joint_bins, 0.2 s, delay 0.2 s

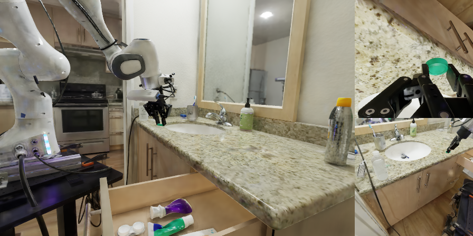R joints -139 29 86 -151 -30 162 -37, 371 -302 65, 36 5 -93, -12 99 0, 31. Camera -207 -820 192, 80 59 -14, 60 -80 3

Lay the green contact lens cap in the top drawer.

126 128 110 136 126 123 121 0
